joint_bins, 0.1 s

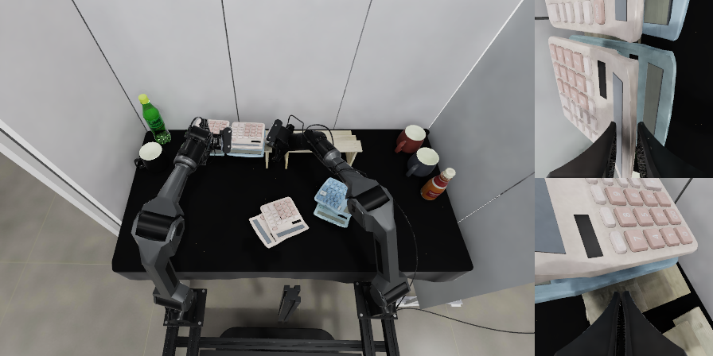R joints 25 126 -110 30 38 -61, 505 17 131, 45 59 -67, 88 -42 22, 0. L joints -16 103 -97 19 57 71, 472 236 187, 54 11 -84, -84 8 -53, 14. Camera -128 41 985, 50 -1 -87, -3 -100 -1

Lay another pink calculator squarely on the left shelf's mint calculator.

128 128 128 129 128 128 0 128 128 130 128 126 127 0
